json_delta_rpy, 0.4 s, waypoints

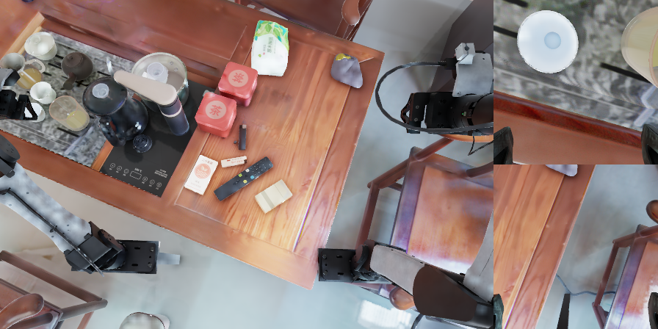R 273 -353 316, 47 -1 -88, 2 -100 2, 98. L 347 611 78, 9 -2 -100, 0 -100 2, 87. Camera -6 -11 819, 31 0 -95, 4 -100 1

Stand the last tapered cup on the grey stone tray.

{"right": {"position": {"x": 0.0, "y": 0.1, "z": 0.1}}, "left": {"position": {"x": 1.7, "y": -3.9, "z": 11.2}, "rotation": {"roll": 0.8, "pitch": -1.2, "yaw": -1.5}, "grip": 0.89}}
